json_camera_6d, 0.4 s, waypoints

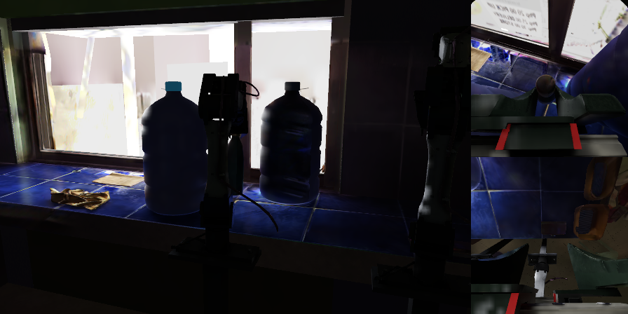R 555 -72 1013, 16 75 64, 95 5 -30, 87. L -1 -85 1421, -2 19 98, 100 0 3, 36. Camera 475, 0 -98 -22
{"right": {"position": [0.555, -0.072, 1.013], "rotation": [0.258, -0.660, 0.706, 0.953, 0.052, -0.299], "gripper": 0.087}, "left": {"position": [-0.001, -0.085, 1.421], "rotation": [-0.007, -0.982, 0.190, 1.000, -0.002, 0.025], "gripper": 0.036}}

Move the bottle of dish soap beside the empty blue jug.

{"right": {"position": [0.555, -0.072, 1.013], "rotation": [0.258, -0.660, 0.706, 0.953, 0.052, -0.299], "gripper": 0.087}, "left": {"position": [-0.001, -0.112, 1.417], "rotation": [-0.017, -0.993, 0.115, 0.999, -0.013, 0.036], "gripper": 0.000}}
